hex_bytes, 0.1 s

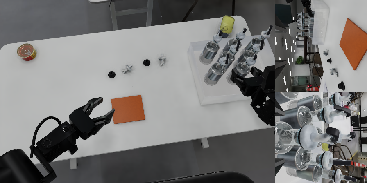R 424 785 405, -11 41 90, 99 1 12, 76. L -105 685 218, 67 30 68, -71 0 70, 51. Camera 879, 0 93 37, 100 0 0

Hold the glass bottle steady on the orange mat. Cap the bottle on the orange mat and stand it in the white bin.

8928026DF80080080048A80080080080080080083F
